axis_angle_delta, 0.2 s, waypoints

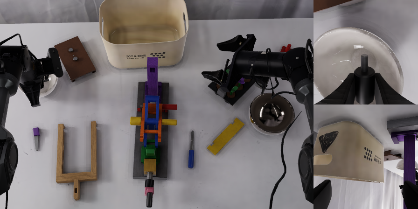R 524 -172 164, 46 69 -56, -86 50 -9, 84. L 536 315 64, 29 7 -96, -93 -22 -29, 21. Camera -3 -4 968, 45 -1 -89, -3 -100 0

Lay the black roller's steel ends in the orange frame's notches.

right position: -1.0 -0.1 -0.1; rotation: -0.54 0.43 -0.72 0.6; gripper: 8.5
left position: -1.5 -2.2 3.0; rotation: 0.36 -0.92 -0.14 4.0; gripper: 0.0
